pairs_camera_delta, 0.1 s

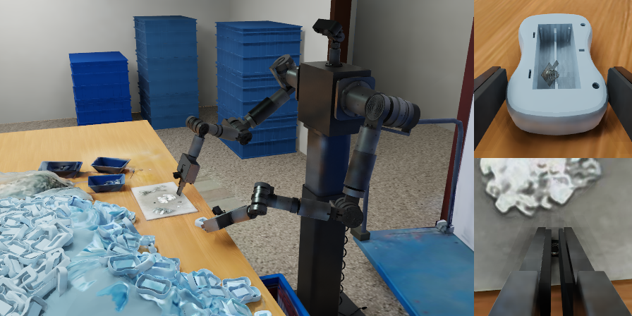R -254 149 2059, -36 91 19, -34 -32 88, 4. L -104 250 1785, -59 26 77, 73 -24 64, 51. Camera 867, 0 -94 -34

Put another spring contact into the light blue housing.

R: position x=+1 y=-9 z=-3 rotation rx=+0.0 ry=+0.0 rz=+0.0 grip=-4 | L: position x=+0 y=+0 z=+0 rotation rx=+0.0 ry=+0.0 rz=+0.1 grip=-15
